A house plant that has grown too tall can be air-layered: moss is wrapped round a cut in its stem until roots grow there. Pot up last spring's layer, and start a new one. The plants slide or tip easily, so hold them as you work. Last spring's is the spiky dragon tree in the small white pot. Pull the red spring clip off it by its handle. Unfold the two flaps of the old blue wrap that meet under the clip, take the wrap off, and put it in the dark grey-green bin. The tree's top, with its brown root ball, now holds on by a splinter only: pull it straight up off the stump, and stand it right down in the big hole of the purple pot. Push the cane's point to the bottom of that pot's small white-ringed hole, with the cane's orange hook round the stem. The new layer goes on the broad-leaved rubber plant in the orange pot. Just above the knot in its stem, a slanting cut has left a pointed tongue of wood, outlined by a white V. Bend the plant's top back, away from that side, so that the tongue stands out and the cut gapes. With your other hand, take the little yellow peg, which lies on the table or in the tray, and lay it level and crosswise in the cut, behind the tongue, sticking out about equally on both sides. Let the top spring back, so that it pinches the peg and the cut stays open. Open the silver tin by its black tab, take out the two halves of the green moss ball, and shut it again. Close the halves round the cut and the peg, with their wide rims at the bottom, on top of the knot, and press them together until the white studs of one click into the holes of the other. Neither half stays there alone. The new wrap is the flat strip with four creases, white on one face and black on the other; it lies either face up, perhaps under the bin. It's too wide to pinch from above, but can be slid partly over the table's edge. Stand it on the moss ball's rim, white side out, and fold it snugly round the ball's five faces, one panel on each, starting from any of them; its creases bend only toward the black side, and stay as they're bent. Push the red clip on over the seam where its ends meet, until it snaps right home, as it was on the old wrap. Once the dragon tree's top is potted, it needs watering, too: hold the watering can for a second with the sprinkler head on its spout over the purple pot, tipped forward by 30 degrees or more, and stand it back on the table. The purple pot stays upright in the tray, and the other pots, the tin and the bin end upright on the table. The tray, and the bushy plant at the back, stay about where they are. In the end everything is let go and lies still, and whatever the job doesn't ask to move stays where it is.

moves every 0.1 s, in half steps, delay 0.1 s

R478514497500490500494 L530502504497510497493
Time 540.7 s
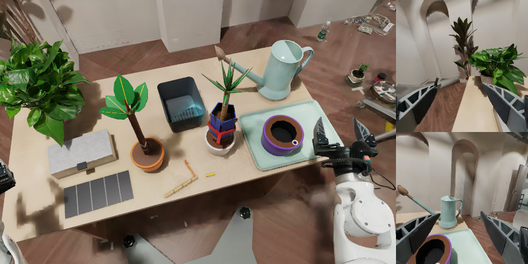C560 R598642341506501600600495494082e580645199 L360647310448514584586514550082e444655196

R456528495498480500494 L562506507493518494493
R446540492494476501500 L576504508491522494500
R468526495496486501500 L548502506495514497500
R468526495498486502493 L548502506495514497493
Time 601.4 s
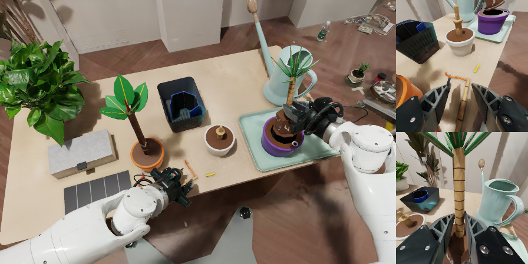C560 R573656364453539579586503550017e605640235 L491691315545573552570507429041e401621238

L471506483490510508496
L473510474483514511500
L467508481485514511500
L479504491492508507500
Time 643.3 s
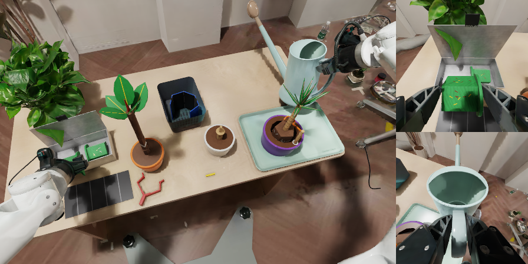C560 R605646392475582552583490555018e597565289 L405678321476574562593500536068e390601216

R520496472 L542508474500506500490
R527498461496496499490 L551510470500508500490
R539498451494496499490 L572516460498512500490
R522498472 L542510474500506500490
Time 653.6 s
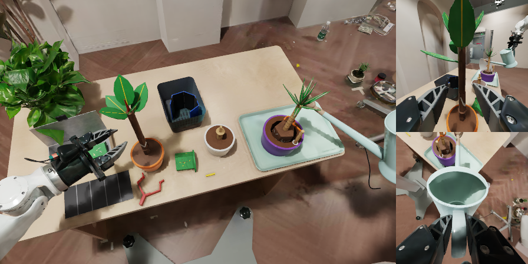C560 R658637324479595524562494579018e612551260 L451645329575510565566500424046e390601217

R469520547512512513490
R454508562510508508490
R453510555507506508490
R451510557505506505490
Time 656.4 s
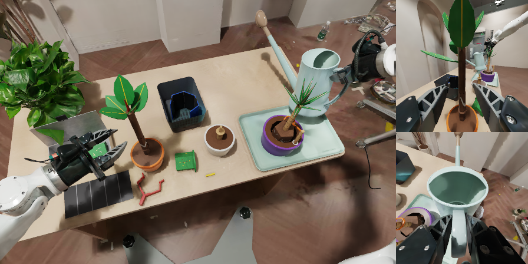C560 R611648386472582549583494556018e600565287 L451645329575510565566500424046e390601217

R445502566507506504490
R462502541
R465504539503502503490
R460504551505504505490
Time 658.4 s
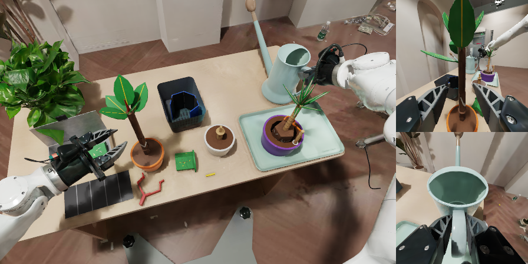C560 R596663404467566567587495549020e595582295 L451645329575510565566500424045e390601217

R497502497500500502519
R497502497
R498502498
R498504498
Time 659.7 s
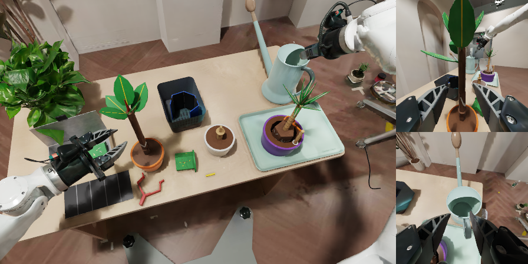C560 R586636401477583550592500540039e589561293 L451645329575510565566500424045e390601217

R413458477485494493506
R427474468498490498506
R438490454498490500500
R462490469498492502500
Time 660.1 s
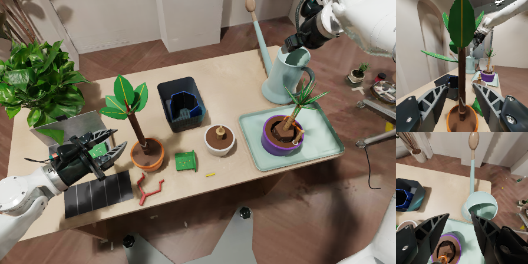C560 R571631395478587543590500545044e583554292 L451645329575510565566500424045e390601217

R464494468502492502500
R456500456504490501500
R445502443502488502500
R465496464502492502500
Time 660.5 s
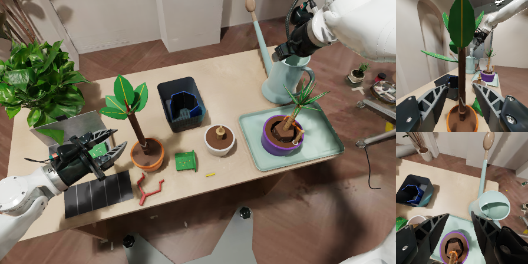C560 R562631387474587543586501551044e586548287 L451645329575510565566500424045e390601217

R467498464502492502500
R458502456502490500500
R446502445502488502500
R465498464502492502500
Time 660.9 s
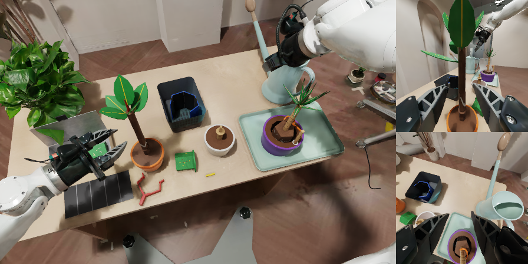C560 R554632379471586542583501556044e588544282 L451645329575510565566500424045e390601217

R467500464502492502500
R458502456504490501500
R447504443502488502500
R465500462502492502500
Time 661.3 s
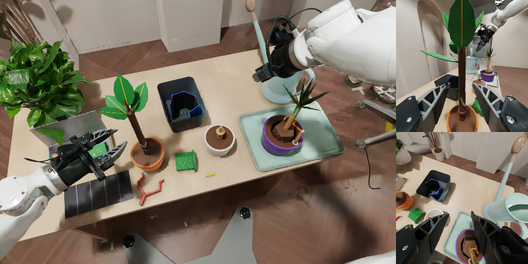C560 R546632370467585541579501562044e590542278 L451645329575510565566500424045e390601217

R467502464502492502507
R458508456504492501507
R448512446503490503500
R463506461503492503500
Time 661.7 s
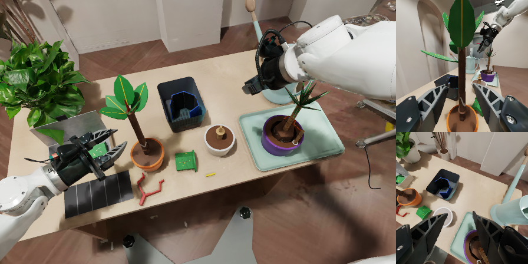C560 R538634362464584541575500566051e592540275 L451645329575510565566500424045e390601217

R471514463505496503500
R467526456507496506500
R461538442505496507500
R477526462
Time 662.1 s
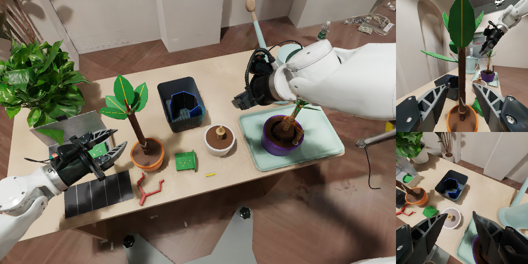C560 R531638354460580544573500568051e594540274 L451645329575510565566500424045e390601217

R481534465505500505500
R481546465510502508500
R479564446508502508500
R488546463
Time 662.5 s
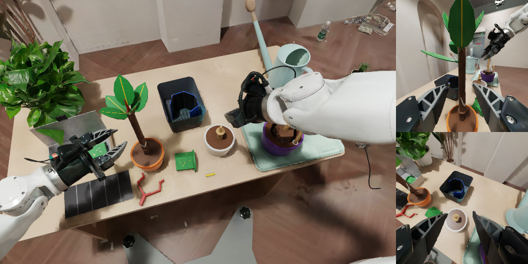C560 R527645348456574551574498567051e596543275 L451645329575510565566500424045e390601217

R489548465503502505500
R490556469510504508500
R490576453508504510500
R496556462501504506500
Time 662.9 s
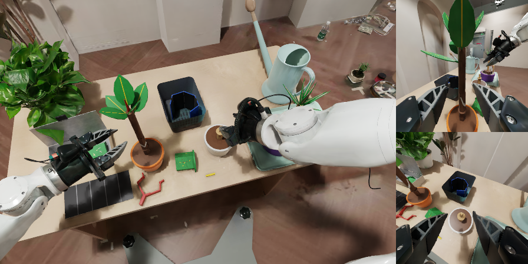C560 R525654342453568557576497565051e597549280 L451645329575510565566500424045e390601217

R494556462501504504500
R491558467510506508500
R488576452508504510500
R492558461
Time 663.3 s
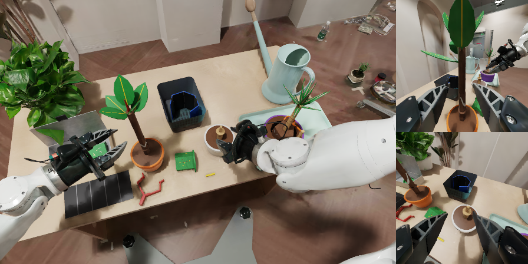C560 R523664337452560564579498562051e595558287 L451645329575510565566500424045e390601217

R492556461501502504500
R487558464508506508500
R490578453508506508500
R492558461
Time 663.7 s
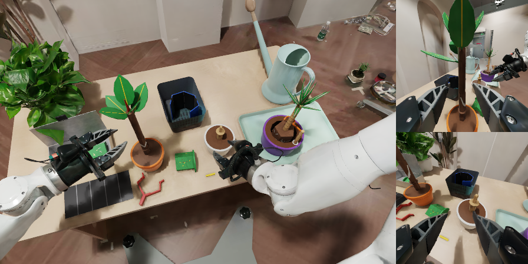C560 R521674331451553570581498558051e591570295 L451645329575510565566500424045e390601217

R492558461501502504500
R486558468510504508500
R489574457507504508500e496618509
R492558461501502504500e518594492
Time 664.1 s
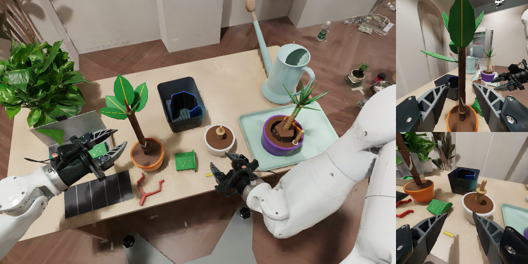C560 R518684325450546573582499557051e586585300 L451645329575510565566500424045e390601217

R502546472503506505500
R497540477505504505500
R495542474503502505500e510568484
R494532480503502503500e522560476
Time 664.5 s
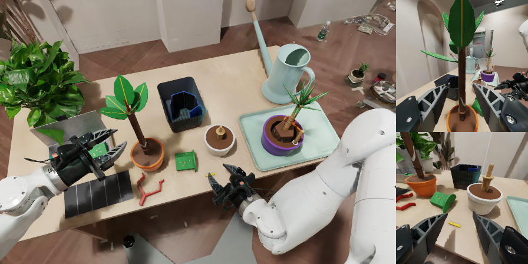C560 R517691321449542576583500556051e587599299 L451645329575510565566500424045e390601217

R503528486
R501522486502502502500
R498518489e514534481
R496518489502502502500e519536478
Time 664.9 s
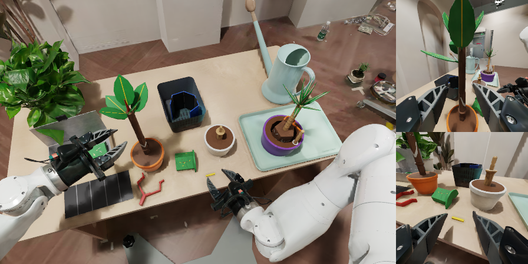C560 R517695319450539577584500554051e590607296 L451645329575510565566500424045e390601217

R504518493
R502518490502502500500
R499510494
R497506493e514514485
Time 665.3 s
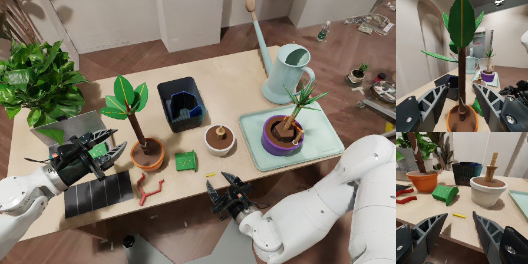C560 R517697318451538579585500553051e592612293 L451645329575510565566500424045e390601217

R497502497e516510485
R504504499
hold
hold
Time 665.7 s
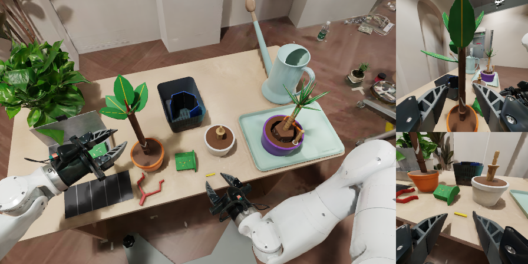C560 R517697317451538579585500553051e594613291 L451645329575510565566500424045e390601217

hold
Re523510480
Re541520460
R508502500e550524447
R506502499e550526441
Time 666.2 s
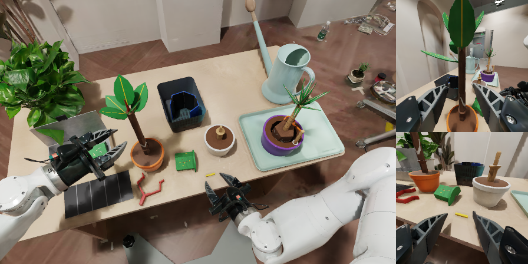C560 R516697317451538578585500553051e598616286 L451645329575510565566500424045e390601217

R504502501e549528435
R506502501e551528427
R512502503e548528420
R513504505e545528416
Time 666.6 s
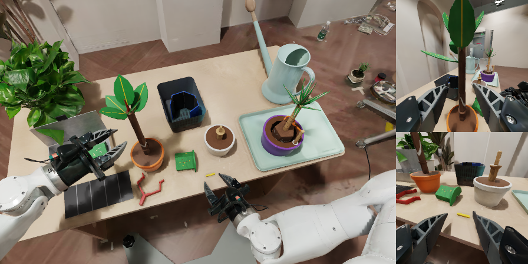C560 R515697317450537578585502553051e604621277 L451645329575510565566500424045e390601217

R513502505e542530411
R511502505e536530408
R513502505
R513502505
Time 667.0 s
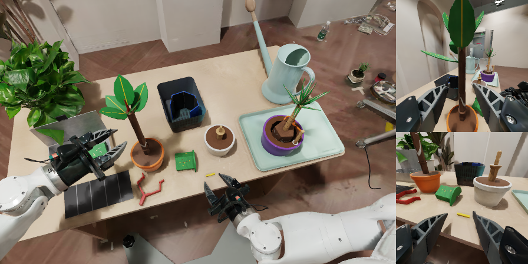C560 R516698316451538579585502552051e608624269 L451645329575510565566500424045e390601217

R511500506e519514451
R506498510e518514453
R513502505
R515502505
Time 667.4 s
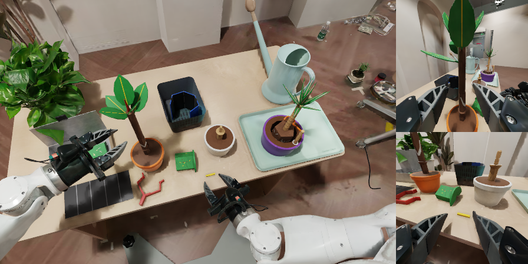C560 R515698316451538578585502552051e609625265 L451645329575510565566500424045e390601217

R512500509
R507500506
R505498505
R503498505
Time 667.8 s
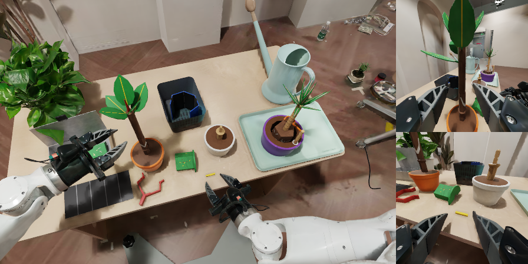C560 R517698317451538579585500553051e610626263 L451645329575510565566500424045e390601217

hold
hold
hold
hold
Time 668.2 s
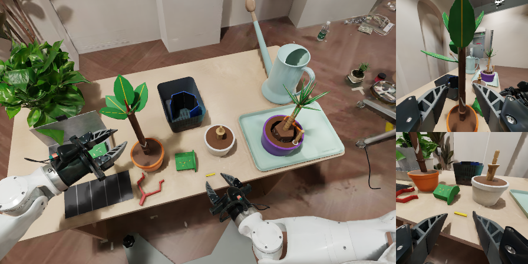C560 R517698317451538579585500553051e610627263 L451645329575510565566500424045e390602218

R497504505500514500500 L514502513500502500500
R492510508500528500500 L527504524502504498500
R478512506499532504500 L538500531502506498494
R479512504499532504500 L534500530502506500494
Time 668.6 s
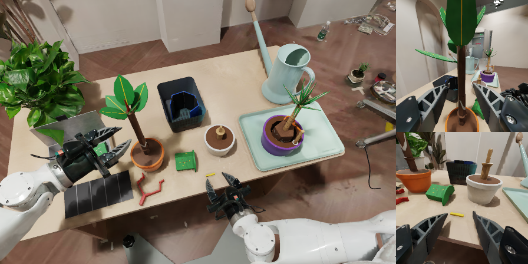C560 R517699319465538586592499538051e606631262 L456646333577509563564499423043e391604221

R483508502500520502500 L520498521
R485508505500508502495 L517500518500504500500
R492508510500506500495 L519502518
R493508513500506500500 L521498517502504498500
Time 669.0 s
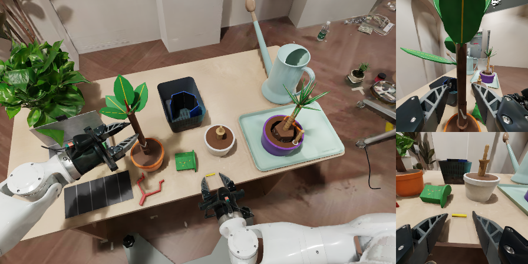C560 R515701321473537589596500529047e600638262 L460646337578509561562500421040e392607226

R492506510498504502500 L515500514
R496502507 L508500510
R496500509 L505498505500502500460
R495504513 L502498502500500500460
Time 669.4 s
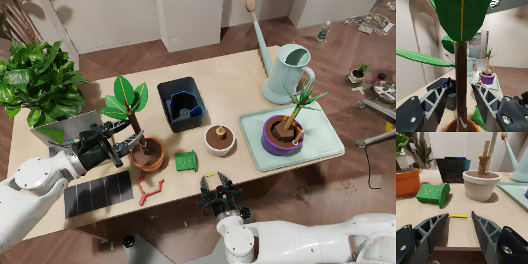C560 R514702322475538589596501527047e598639263 L462646338579509560561500420026e393608228

R495504513 L502498502500500500474
R493504513 L502498502500500500481
R494506511 L502498500500500500481
R496502509502502500473 L500498500500500500481
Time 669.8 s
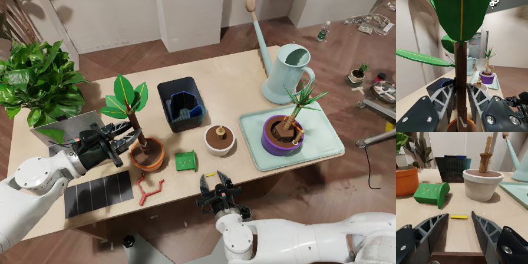C560 R513703324475538589596501527047e598639263 L462646338579509560561500420020e393608228

R497502503500502500473
R498502502500500500484
R498502502500500500488
R500502500500500500488
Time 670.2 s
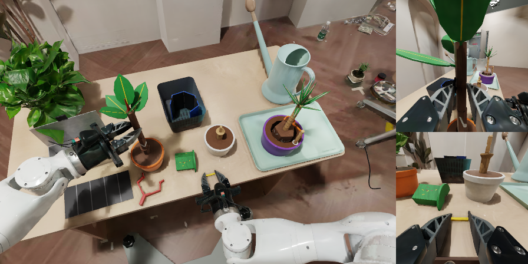C560 R513703324475537589596500527032e597639263 L462646338579509560561500420020e393608228

R500502500500500500488
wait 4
R495472495498498500490 L500498502502492500490
R488444489497496497490 L500498502502486500490
R485430493 L502498498500486498490
R466440495496490499490 L505498497500486498490
R446450492493482496490 L505498497500486500490
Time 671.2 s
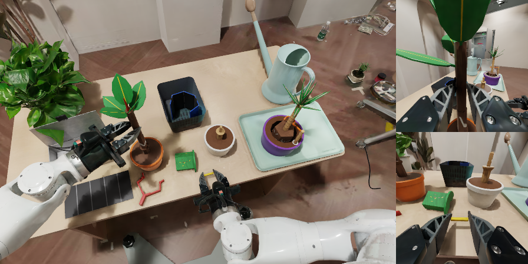C560 R510695321473542586595498531032e599637265 L461646339572509569569500428020e392607226

R442450495495480497490 L503498497500488500490
R440452503494482499490 L502498498500486498490
R433454508494482499490 L502498498502484498490
R434452512496484499490 L503498497502486500490
